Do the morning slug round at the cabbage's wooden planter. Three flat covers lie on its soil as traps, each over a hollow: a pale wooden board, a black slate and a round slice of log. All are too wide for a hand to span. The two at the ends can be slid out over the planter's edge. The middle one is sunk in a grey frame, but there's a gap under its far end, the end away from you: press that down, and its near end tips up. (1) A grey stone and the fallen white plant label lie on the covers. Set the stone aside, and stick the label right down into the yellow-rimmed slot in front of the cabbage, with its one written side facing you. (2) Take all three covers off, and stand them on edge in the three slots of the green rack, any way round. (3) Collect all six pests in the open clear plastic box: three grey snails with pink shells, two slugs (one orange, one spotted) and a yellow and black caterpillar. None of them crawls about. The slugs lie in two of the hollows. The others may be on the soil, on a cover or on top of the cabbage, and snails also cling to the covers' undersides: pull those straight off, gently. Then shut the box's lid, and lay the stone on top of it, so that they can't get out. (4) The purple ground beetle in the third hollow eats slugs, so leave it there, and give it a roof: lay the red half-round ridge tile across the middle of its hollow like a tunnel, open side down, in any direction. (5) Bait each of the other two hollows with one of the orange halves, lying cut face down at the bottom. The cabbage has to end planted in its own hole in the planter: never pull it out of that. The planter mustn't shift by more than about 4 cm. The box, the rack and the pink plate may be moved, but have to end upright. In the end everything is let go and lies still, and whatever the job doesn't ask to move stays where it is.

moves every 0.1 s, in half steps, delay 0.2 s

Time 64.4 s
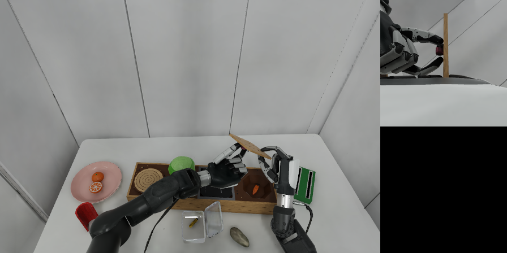C543 R556645378415476548547426547006e593683278 L540638377556424532566565538024e446651315

L505500497500500500493
L505502497500500502495
L505502497500502500495
L505502495500502500495
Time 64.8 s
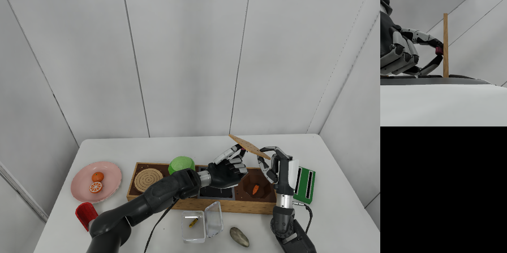C543 R556645378415476547547426547006e593683278 L541639377557424532566565537014e446651315

L501506492500502500505
L499510490
L492518487
L488524482
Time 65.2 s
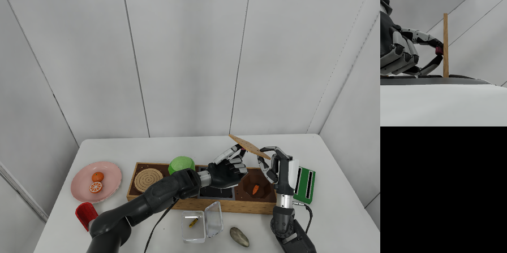C543 R556645378415477547547426547006e593683278 L541639377557424532566565537013e446651315

L488526482
R504498501 L490524485e480502495
L489520488e482496498
R496500499 L489516492
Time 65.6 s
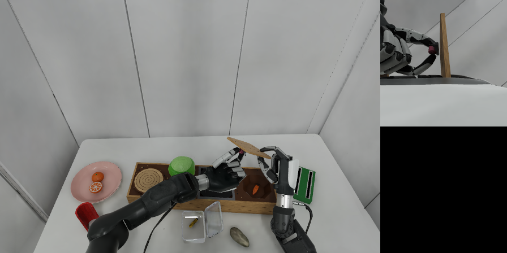C543 R556645378415477548547426547006e593683278 L539642374556424531567565537013e444653313

R496500499 L489512494
R496500497 L491512493
R494498497 L491516493
R496500497 L495512495
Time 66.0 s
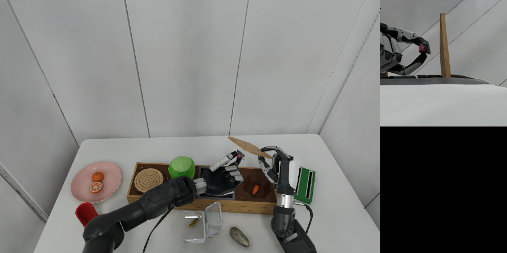C543 R556645378416477548547426547006e593683278 L537644373557424531567565537013e441653313

R496500499 L497508495
R496500499 L501504496
R494500497 L501502496
R494500497 L503502496
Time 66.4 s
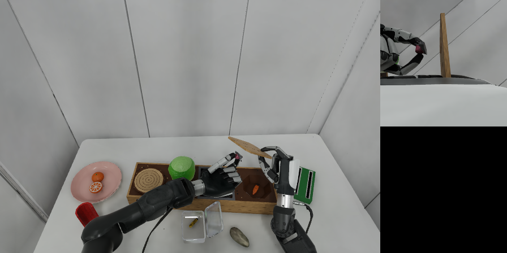C543 R556645378416477548547426547006e593683278 L536646373557424532567565537013e440654312

R494498497 L503502496
R496500497 L503502496
R496500497 L503502496
R496500497 L503502496
R494500499 L501502496
R494500499 L501502496
R494500497
R496498497
R496498497
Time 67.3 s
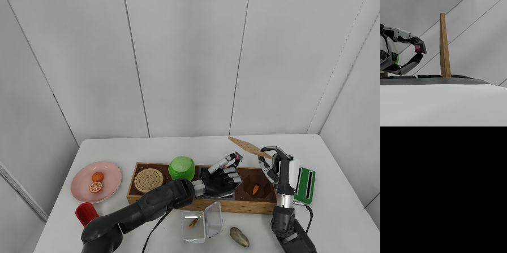C543 R557645378416477548547426547006e594683278 L536646372557424531567565537013e440654312

R494500497
R500494500502500488499 L497500495511504506500
R508486501503500478499 L491496491521508511500
R514476502505502466499 L485494490528512514500
R514468502505502460499 L481488491532512515500
R516466502506502458499 L479486493534512517500
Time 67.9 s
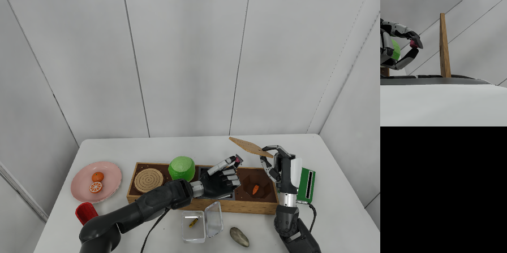C543 R558645379415484550542422546006e597681279 L536646370561424522565564540013e439653312

R516468502506500458499 L479486493534514517500e475442523
R516470502506500458499 L481486493534514517500e479436523
R516470502504502458499 L481482493538512517500
R518472502504502458499 L480478495538512515500
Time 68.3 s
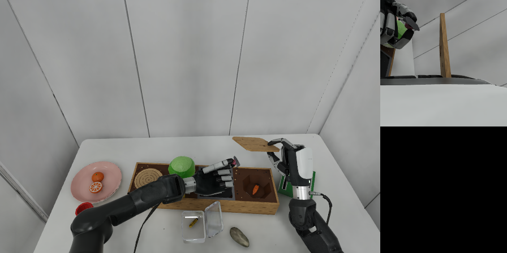C543 R563640380414505552520412543006e607673280 L533646367570429498564561547013e435646315

R518472502506502458499 L480478495536514515500
R520480505506502456499 L481484493536514517500e490440517
R522488505504502458500 L481484493536512517500e492436517
R525498506504502458500 L481482491538512517500
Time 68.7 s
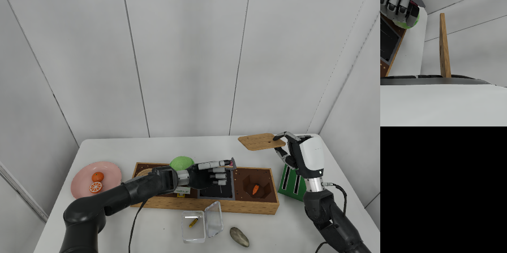C543 R567635381421527554497409540006e617664281 L530643364576440474563555555013e432637317

R527506506504502458500 L481480491536514515500
R529514508502504458500 L481486489536514515500
R531516508502504458500 L479496489534514517500
R531516508502502458500 L476504485534516517500
